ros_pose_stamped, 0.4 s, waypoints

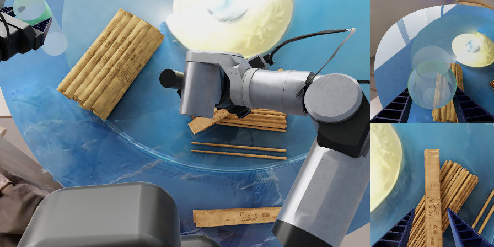R 411 -269 81, 22 -45 -87, -90 -43 -1, 59. L 547 159 300, 71 -42 -56, -50 -86 0, 61. Camera 96 -105 1084, 24 -2 -97, -9 -100 0
right_pose: {position: {x: 0.4107, y: -0.2694, z: 0.0811}, orientation: {x: 0.817, y: -0.515, z: 0.221, w: 0.135}}
right_gripper: {position: 0.0592}
left_pose: {position: {x: 0.5474, y: 0.1587, z: 0.2996}, orientation: {x: 0.854, y: -0.230, z: 0.451, w: 0.123}}
left_gripper: {position: 0.0609}

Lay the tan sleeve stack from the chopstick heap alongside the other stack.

right_pose: {position: {x: 0.4079, y: -0.2723, z: 0.0398}, orientation: {x: 0.817, y: -0.515, z: 0.221, w: 0.136}}
right_gripper: {position: 0.0588}
left_pose: {position: {x: 0.5474, y: 0.1588, z: 0.2999}, orientation: {x: 0.854, y: -0.229, z: 0.451, w: 0.123}}
left_gripper: {position: 0.0450}
